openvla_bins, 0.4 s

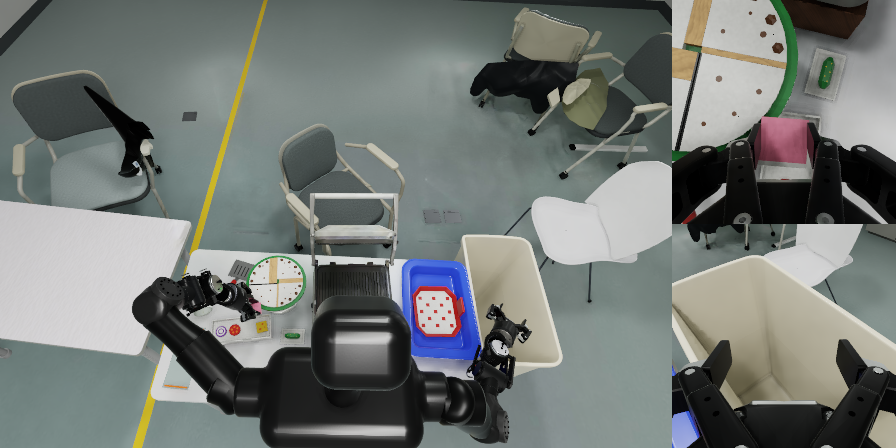R 636 320 1332, 58 -32 75, 75 56 -34, 87. L -280 293 1292, 34 44 83, 25 81 -53, 42. Camera 1423, 2 -55 -84

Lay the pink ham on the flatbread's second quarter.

128 128 128 128 128 128 255 159 108 139 127 120 118 0
